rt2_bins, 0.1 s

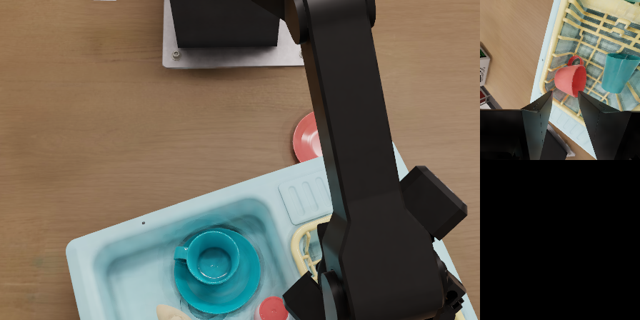R 387 158 141, -34 31 -89, 58 -68 -46, 33. Camera 539 11 787, -36 1 -93, 2 100 0

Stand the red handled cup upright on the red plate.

0 127 128 124 129 127 131 155
